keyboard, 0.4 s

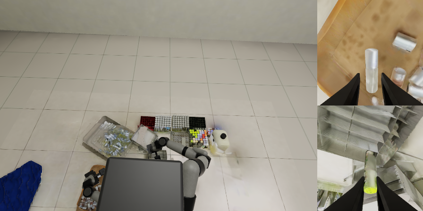R -19 1373 529, -8 97 24, -94 0 -33, 17. L -452 1433 324, -1 95 30, 53 26 -81, 31. Camera 1471, 1 82 57, 100 -2 0

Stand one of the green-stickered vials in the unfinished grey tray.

R> a1 f9 x6
